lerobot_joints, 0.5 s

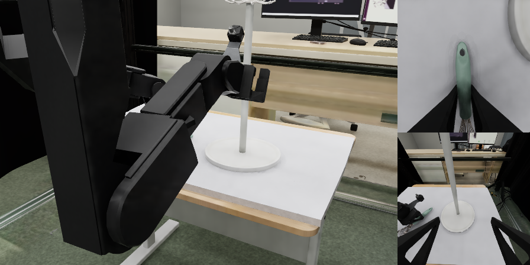R joints 2 5 -1 -112 -5 0 42, 441 -224 232, 92 1 -39, 1 -100 0, 99. L joints 41 -1 -43 38 28 -4 -57, 546 42 17, 22 -13 -97, -51 -86 0, 23. Camera -291 -515 431, 82 45 -37, 48 -88 0
{"right_j1.pos": 2.0, "right_j2.pos": 4.7, "right_j3.pos": -0.8, "right_j4.pos": -111.9, "right_j5.pos": -5.3, "right_j6.pos": 0.3, "right_j7.pos": 42.5, "right_grip.pos": 99, "left_j1.pos": 41.1, "left_j2.pos": -0.8, "left_j3.pos": -43.4, "left_j4.pos": 38.1, "left_j5.pos": 27.7, "left_j6.pos": -4.3, "left_j7.pos": -57.4, "left_grip.pos": 23}

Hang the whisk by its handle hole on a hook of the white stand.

{"right_j1.pos": 2.0, "right_j2.pos": 4.7, "right_j3.pos": -0.8, "right_j4.pos": -111.9, "right_j5.pos": -5.3, "right_j6.pos": 0.3, "right_j7.pos": 42.5, "right_grip.pos": 99, "left_j1.pos": 40.0, "left_j2.pos": -2.0, "left_j3.pos": -42.7, "left_j4.pos": 44.1, "left_j5.pos": 28.0, "left_j6.pos": -3.7, "left_j7.pos": -60.5, "left_grip.pos": 0}
